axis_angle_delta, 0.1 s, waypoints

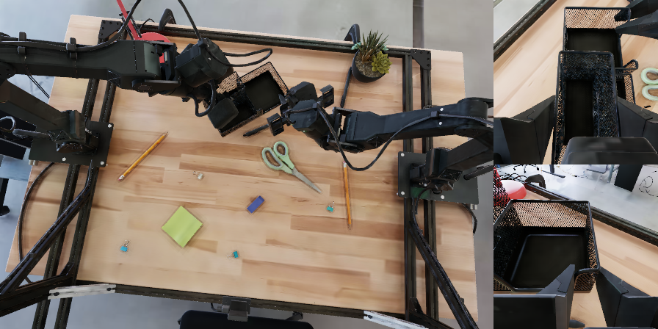R 158 -68 98, 70 49 -52, 58 -82 1, 19. L 133 86 152, 34 -46 -82, -81 -59 -1, 49. Camera -166 6 782, 20 1 -98, 10 -99 1

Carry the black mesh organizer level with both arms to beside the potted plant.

right position: 0.4 -0.9 0.1; rotation: 0.03 0.02 -1.00 2.1; gripper: 0.0
left position: 0.8 -0.9 0.1; rotation: -0.19 -0.11 -0.98 2.2; gripper: 0.5
